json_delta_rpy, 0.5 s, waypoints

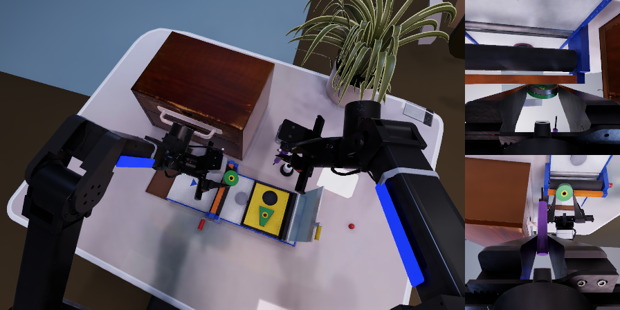R 473 -49 268, 7 72 -69, -100 4 -6, 13. L 427 73 107, 13 -85 -51, 99 15 1, 45. Camera 225 -25 803, 36 14 -92, 32 -95 -2

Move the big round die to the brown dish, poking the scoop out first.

{"right": {"position": {"x": 6.7, "y": -50.2, "z": 28.9}, "rotation": {"roll": 0.7, "pitch": 2.5, "yaw": -4.0}, "grip": 0.00}, "left": {"position": {"x": -15.3, "y": -1.8, "z": 12.0}, "rotation": {"roll": 0.0, "pitch": 0.8, "yaw": 0.3}, "grip": 0.38}}
